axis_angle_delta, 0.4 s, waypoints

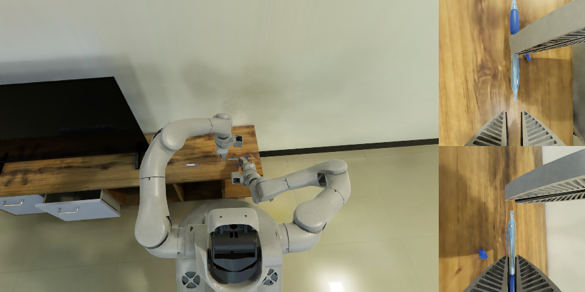R 499 -89 48, 81 17 -56, 57 0 82, 7. L 511 6 53, 1 1 -100, -100 1 -1, 17. Camera -138 27 1264, 52 0 -86, -4 -100 -2

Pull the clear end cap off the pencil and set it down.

right position: 0.0 -0.1 0.0; rotation: 0.06 0.40 -0.91 0.1; gripper: 0.1
left position: -0.1 -0.6 0.0; rotation: -0.80 0.31 0.52 0.4; gripper: 1.7
